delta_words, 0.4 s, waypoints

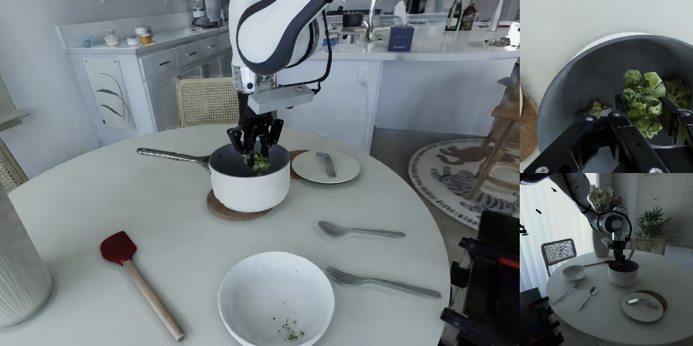R -15 323 623, 0 100 -2, -83 -1 -57, 32. Camera 450, -2 50 87, 100 3 0

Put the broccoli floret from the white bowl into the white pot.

R left 6 down 57 away 6 tipaway 1 close 19
